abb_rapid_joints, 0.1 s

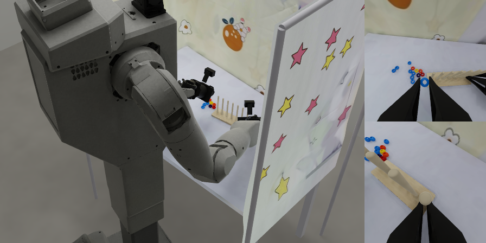R joints -21 -4 39 53 2 -16 29, 615 111 29, 38 64 -67, 86 -51 -1, 7. L joints -13 13 -10 -101 30 27 -35, 526 271 138, 76 26 -60, 32 -95 -1, 18. Torso joints -135. Base. Camera -471 -1095 1563, 38 62 -69, 85 -53 0
T_ROB_R: MoveAbsJ [-21.5,-4.3,38.9,53.1,2.3,-15.6,29.0], vmax, fine, tool0;
T_ROB_R: g_MoveTo 7.4;
T_ROB_L: MoveAbsJ [-13.4,13.3,-9.8,-101.3,30.2,26.9,-34.8], vmax, fine, tool0;
T_ROB_L: g_MoveTo 18.1;
Set_torso [-135.0];
Set_base [0.0,0.0,0.0];

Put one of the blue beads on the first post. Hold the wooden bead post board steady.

T_ROB_R: MoveAbsJ [-21.5,-4.3,38.9,53.1,2.2,-15.6,28.9], vmax, fine, tool0;
T_ROB_R: g_MoveTo 2.9;
T_ROB_L: MoveAbsJ [-12.8,12.9,-10.3,-101.2,30.0,26.9,-34.8], vmax, fine, tool0;
T_ROB_L: g_MoveTo 16.2;
Set_base [-0.1,0.1,0.0];
